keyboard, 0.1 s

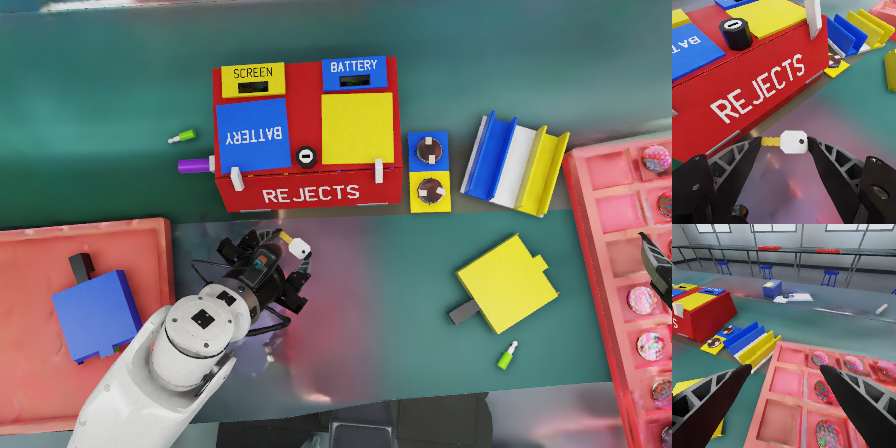R 406 697 53, -31 57 76, 93 1 37, 82. L -113 802 39, 38 79 48, 79 0 -62, 54. Camera 868, -5 99 9, 100 5 0

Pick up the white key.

L> d6 f6 w1 x6
